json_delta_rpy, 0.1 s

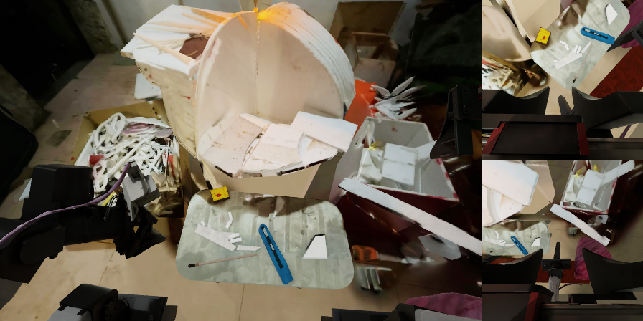R 276 -357 320, 49 -2 -87, -1 -100 2, 87. L 167 210 151, 37 -62 -69, -78 -62 13, 49. Camera 36 1 628, 56 6 -83, 6 -100 -3

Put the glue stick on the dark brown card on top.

{"left": {"position": {"x": -10.8, "y": -16.0, "z": -16.3}, "rotation": {"roll": -2.0, "pitch": -0.2, "yaw": -4.5}, "grip": 0.51}}
